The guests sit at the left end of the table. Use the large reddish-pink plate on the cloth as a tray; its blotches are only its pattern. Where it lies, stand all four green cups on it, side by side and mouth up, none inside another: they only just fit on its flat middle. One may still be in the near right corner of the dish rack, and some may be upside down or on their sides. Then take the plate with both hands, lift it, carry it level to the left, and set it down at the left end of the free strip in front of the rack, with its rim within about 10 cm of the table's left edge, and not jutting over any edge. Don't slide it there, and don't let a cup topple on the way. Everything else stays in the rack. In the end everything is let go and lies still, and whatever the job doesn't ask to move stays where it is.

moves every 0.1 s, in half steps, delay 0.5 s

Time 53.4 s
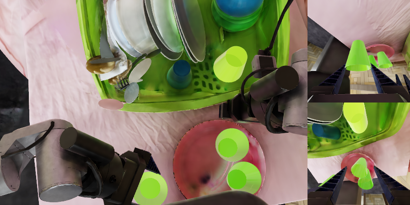C579 R546708280487599509599513495085e616627259 L498712240548585481538500593076e401653232

R502498510509492501500 L544494503
R501496519514486503500 L560494505501500502490
R502494523516482502500 L570492499500504500490
R502496512511490500500 L539496502
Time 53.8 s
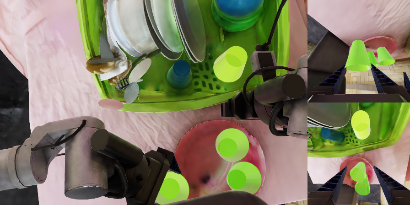C579 R547707284484597517599515506084e617625257 L510711240548585479540500592076e410657240

R503496518514486503500 L535510502
R501492532523476504500 L550520502501502502490
R507492536527476503500 L536512499
R504494533525476503500 L510504503e512510498
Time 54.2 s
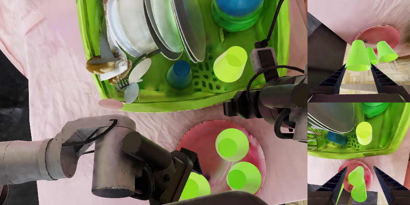C579 R547706288481595525597515517084e619622254 L521709240548585478542500591076e421660246

R507494534523474504500 Le502510495
R505492536525474503500
R509494540524480501500
R508496533518482502500
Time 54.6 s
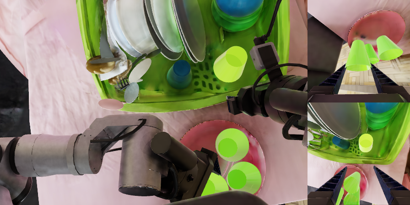C579 R547704295474590536593513533084e621618249 L530711239547585478543500590076e430662250

R509496529513486501500
R506500517507494502500
R502506512506496500500
R501508515506494500500
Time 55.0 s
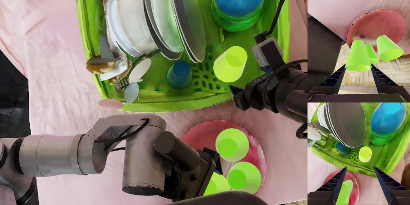C579 R548702303464581547585507553084e623612244 L530712240547586478543500590076e431663250

R498510511505494502500
R500508511505496502500
R501508508503496501500
R502508510504496500500
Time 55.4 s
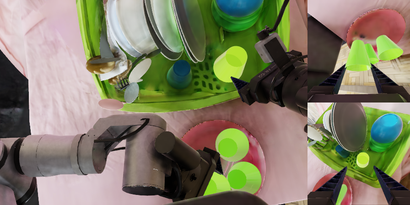C579 R548701308458576550579503561084e623611243 L531712240547586478543500590076e431663250

R500508511504496500500
R500508506
R501504504
hold
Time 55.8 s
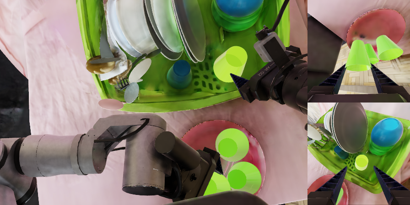C579 R548702310455573552576501565084e623612243 L531712240547586478543500590076e431663250

hold
hold
R494516511 L501516502
R488534520503500501500 L501532504501500497490
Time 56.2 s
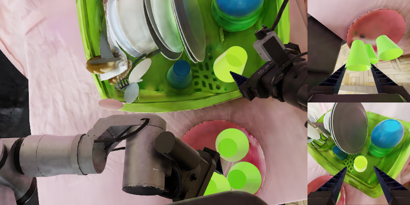C579 R548704312454572552575499566084e623614244 L531712240547586478543500590076e431663250

R490536519 L501536502
R494536513 L501532502
R494532511 L501526502
R495528508 L502524499
R496522506 L500520500
R498518505 L499516498
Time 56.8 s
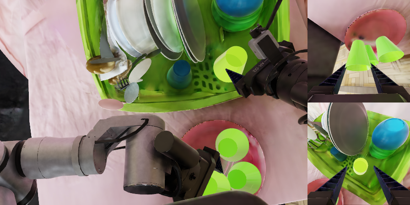C579 R546708315453571553574499567084e623620246 L531715241548585479544498590076e431665248

R500512504500500500460 L499508498500500500517
R503506501500500500460 L501502497500500500517
R502502499500500500460 L502500499500500500513
R500500500500500500460
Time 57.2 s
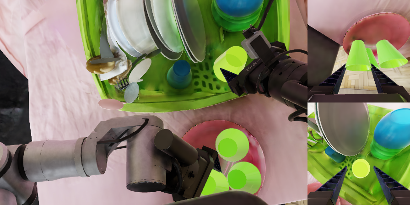C579 R544714317453571553575499566084e622627248 L531721241548585479543498590076e431667247

R502500499500500500460
R502500499500500500460
hold
R500474500498500501490 L493474503
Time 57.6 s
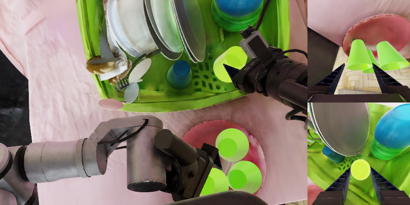C579 R544716317453571553575499567055e622629249 L531722241548585479543498590091e431668246

R500448500494500502490 L485450506
R494424502487500511490 L471438524514498491500e458486490
R496414501477502519490 L459438533525496482500e430492469
R501418508477506519490 L449456535528494479500
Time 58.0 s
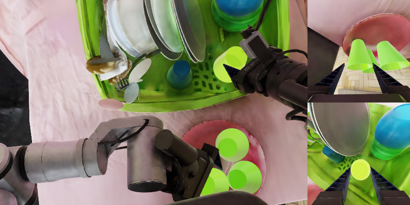C579 R544716317453571553575500567055e622628249 L531722241548585479543498590091e431668246

R498440507484504515490 L471480520517498487500
R496434506482504515490 L469490520515496490500
R497458503486504509490 L479490517514498491500
R488464496487504511490 L463490514517496487508
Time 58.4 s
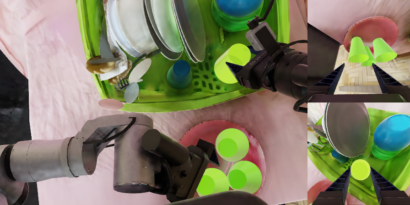C579 R544706316450573547575509566055e622620248 L527712244552584484542491590091e425665246

R474460471476504520490 L453480518526496479508
R469466469474504521490 L440484512527494481505
R465482464473504519490 L445480506528494479500
R463492459474504521490 L443482502528494479500e439468380
